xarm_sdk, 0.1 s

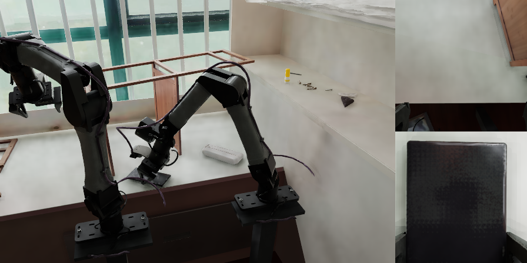R 258 102 12, 24 33 -91, 80 -60 -1, 72. L 271 405 303, 44 -5 -90, 2 -100 6, 90. Camera -728 187 728, 85 -23 -48, -26 -96 0
right.set_servo_cartesian([258.0, 101.9, 12.4, -179.3, -23.9, 52.8])
right.set_gripper_position(682)
left.set_servo_cartesian([270.9, 405.1, 303.1, 176.1, -26.0, 2.8])
left.set_gripper_position(850)

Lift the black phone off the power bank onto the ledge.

right.set_servo_cartesian([260.5, 100.8, 9.4, -180.0, -23.9, 53.1])
right.set_gripper_position(293)
left.set_servo_cartesian([270.9, 405.0, 303.2, 176.1, -26.0, 2.8])
